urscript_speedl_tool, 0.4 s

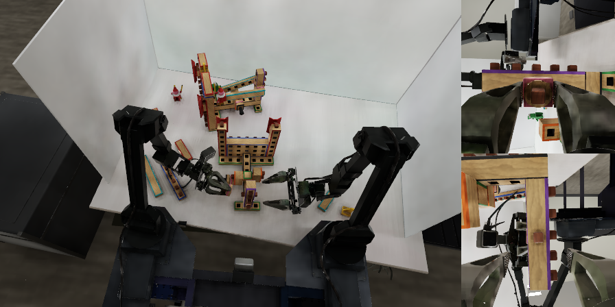R 125 848 342, -97 24 1, -2 -3 -100, 67. L -6 856 352, 88 18 -44, -20 98 -1, 31. Camera 996, 1 87 50, 100 -1 0

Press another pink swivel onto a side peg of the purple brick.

speedl(in_tool([0.005, 0.005, 0.013, -0.02, 0.01, 0.00]), a=5) # right
rq_move(0) # right
speedl(in_tool([-0.006, 0.003, 0.016, 0.00, 0.00, 0.00]), a=5) # left
rq_move(255) # left
